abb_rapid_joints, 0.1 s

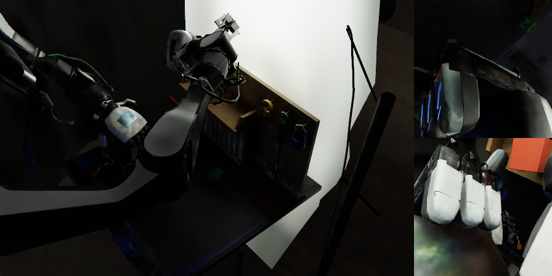R joints 7 -96 106 -123 54 -19, 591 61 250, 41 7 -91, 17 -99 0, 41, tips 36 104 66, 38 37 73, 24 73 2, 39 70 -12, 51 69 -27. L joints 47 -58 71 60 -42 14, 355 142 12, -39 -18 -90, 47 -88 -3, 17, tips 12 -96 85, 10 -53 86, 14 -77 23, 30 -77 13, 48 -76 3. Camera 55 -595 775, 47 58 -67, 77 -63 0
T_ROB_R: MoveAbsJ [6.5,-96.0,105.6,-123.2,54.2,-19.3], vmax, fine, tool0;
T_ROB_R: g_MoveTo 40.9;
T_ROB_R: Set_thumb [36.4,103.7,65.9];
T_ROB_R: Set_index [38.3,37.0,72.6];
T_ROB_R: Set_middle [23.8,72.7,2.4];
T_ROB_R: Set_ring [38.6,70.3,-11.7];
T_ROB_R: Set_little [51.5,68.6,-27.1];
T_ROB_L: MoveAbsJ [46.7,-58.3,71.0,59.5,-41.6,13.5], vmax, fine, tool0;
T_ROB_L: g_MoveTo 16.9;
T_ROB_L: Set_thumb [12.0,-95.9,85.3];
T_ROB_L: Set_index [10.4,-52.7,85.7];
T_ROB_L: Set_middle [13.9,-77.0,23.3];
T_ROB_L: Set_ring [30.5,-76.7,13.0];
T_ROB_L: Set_little [48.3,-75.7,3.4];

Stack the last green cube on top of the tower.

T_ROB_R: MoveAbsJ [9.4,-91.6,97.5,-126.2,52.5,-15.3], vmax, fine, tool0;
T_ROB_R: g_MoveTo 47.4;
T_ROB_R: Set_thumb [36.4,103.2,65.8];
T_ROB_R: Set_index [38.3,37.5,72.5];
T_ROB_L: MoveAbsJ [46.8,-58.8,71.1,59.8,-41.2,13.7], vmax, fine, tool0;
T_ROB_L: g_MoveTo 0.0;
T_ROB_L: Set_thumb [11.9,-96.8,85.5];
T_ROB_L: Set_index [10.4,-52.0,86.0];
